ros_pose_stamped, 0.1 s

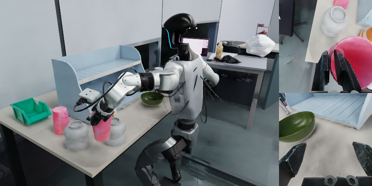R 184 -216 47, 67 67 -31, 64 -74 -20, 84. L 129 472 162, 64 -5 -77, 12 -98 17, 8. Camera -343 922 528, 49 -78 -37, -85 -53 0
right_pose: {position: {x: 0.1836, y: -0.2156, z: 0.0468}, orientation: {x: -0.778, y: -0.228, z: -0.514, w: 0.281}}
right_gripper: {position: 0.0836}
left_pose: {position: {x: 0.1291, y: 0.4717, z: 0.1617}, orientation: {x: 0.936, y: 0.085, z: 0.337, w: 0.058}}
left_gripper: {position: 0.0082}

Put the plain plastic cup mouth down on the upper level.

right_pose: {position: {x: 0.1875, y: -0.2058, z: 0.0758}, orientation: {x: -0.741, y: -0.182, z: -0.540, w: 0.355}}
left_pose: {position: {x: 0.1202, y: 0.4535, z: 0.1992}, orientation: {x: 0.905, y: 0.079, z: 0.399, w: 0.128}}
left_gripper: {position: 0.0000}
